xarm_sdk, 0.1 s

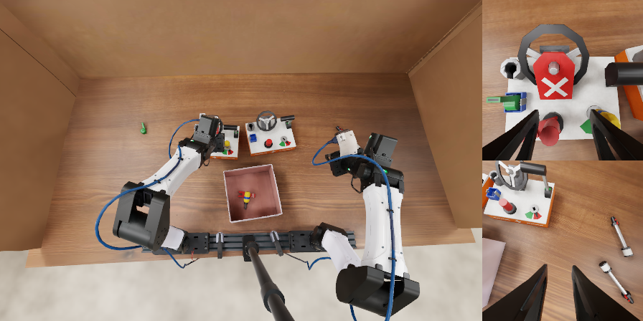R 274 -284 188, 54 16 -82, 29 -96 0, 30. L 381 132 99, 52 -7 -85, -8 -100 3, 59. Camera 31 33 899, 31 -1 -95, -2 -100 0
right.set_servo_cartesian([274.1, -283.9, 187.6, 179.9, -34.7, 17.1])
right.set_gripper_position(267)
left.set_servo_cartesian([380.8, 132.0, 99.1, 177.8, -31.7, -3.4])
left.set_gripper_position(521)

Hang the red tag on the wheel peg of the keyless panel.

right.set_servo_cartesian([274.2, -283.6, 187.6, 179.9, -34.7, 17.1])
right.set_gripper_position(270)
left.set_servo_cartesian([387.9, 141.5, 93.5, 180.1, -32.2, -4.2])
left.set_gripper_position(528)
